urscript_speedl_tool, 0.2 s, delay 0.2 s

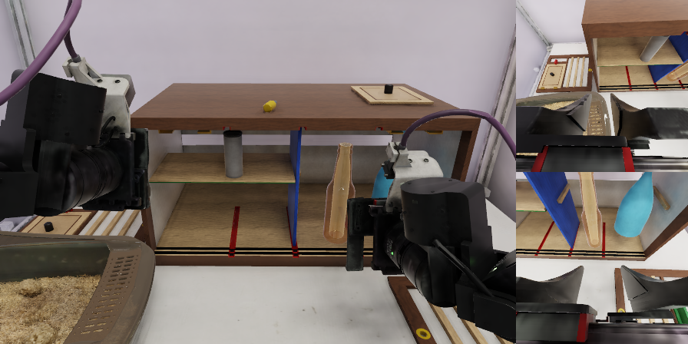R 186 312 456, -2 21 98, 100 -3 2, 79. L -185 220 453, 1 28 96, 100 3 -2, 41. Camera 425, 0 40 92, 100 0 0

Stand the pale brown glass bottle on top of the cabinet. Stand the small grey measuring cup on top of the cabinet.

speedl(in_tool([-0.038, -0.035, 0.097, 0.05, 0.04, -0.08]), a=5) # right
rq_move(20) # right
speedl(in_tool([0.009, 0.121, 0.008, 0.00, 0.45, -0.07]), a=5) # left
rq_move(111) # left
